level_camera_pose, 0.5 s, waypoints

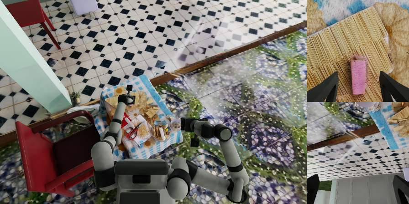R 228 871 380, 2 82 58, -100 1 2, 89. L -157 1193 712, 9 85 53, 99 -1 -15, 49. Camera 1267, 2 87 50, 100 -2 0
R557718345502582558400501502089 L461798428509585553599499485049

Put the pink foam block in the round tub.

L461800427507585553599501485050
